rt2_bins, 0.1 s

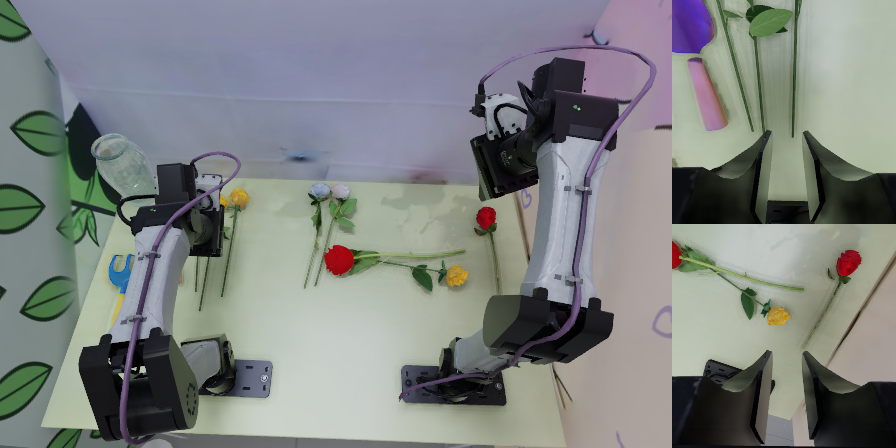R 272 -257 287, 41 16 -90, 38 -92 1, 26. L 232 266 113, 46 1 -89, -1 -100 -2, 26. Camera -157 0 870, 52 1 -86, 3 -100 0

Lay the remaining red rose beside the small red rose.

0 128 134 112 127 132 157 180 138 129 146 129 124 128 180
